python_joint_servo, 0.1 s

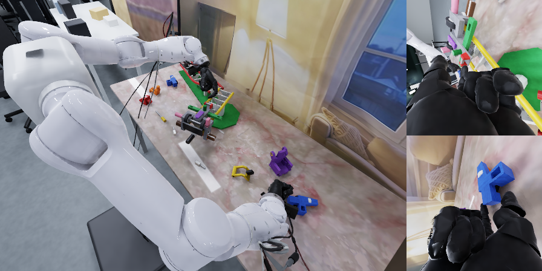R joints -59 -29 20 -56 -114 17 -27, 501 -495 29, 47 -51 -72, -74 -68 0, 37, tips -20 -127 181, -17 -176 185, -18 -134 104, -4 -136 98, 14 -135 95. L joints 25 -74 -36 -28 -13 -22 -74, 498 59 217, -70 -71 2, 45 -46 -77, 38, tips 3 129 197, 6 178 185, 1 131 108, 14 131 99, 30 132 94. Camera 39 -550 773, 39 54 -75, 81 -59 0
right.servo_j([-1.026, -0.503, 0.357, -0.975, -1.981, 0.304, -0.468])
right.gripper.move(0.037)
right.move_thumb(-0.020, -0.127, 0.181)
right.move_index(-0.017, -0.176, 0.185)
right.move_middle(-0.018, -0.134, 0.104)
right.move_ring(-0.004, -0.136, 0.098)
right.move_little(0.014, -0.135, 0.095)
left.servo_j([0.428, -1.297, -0.635, -0.485, -0.225, -0.376, -1.296])
left.gripper.move(0.038)
left.move_thumb(0.003, 0.129, 0.197)
left.move_index(0.006, 0.178, 0.185)
left.move_middle(0.001, 0.131, 0.108)
left.move_ring(0.014, 0.131, 0.099)
left.move_little(0.030, 0.132, 0.094)

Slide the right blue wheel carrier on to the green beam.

right.servo_j([-1.017, -0.532, 0.359, -0.921, -1.982, 0.316, -0.492])
right.gripper.move(0.035)
right.move_thumb(-0.019, -0.128, 0.181)
left.gripper.move(0.040)
left.move_thumb(0.004, 0.130, 0.197)
left.move_index(0.007, 0.178, 0.185)
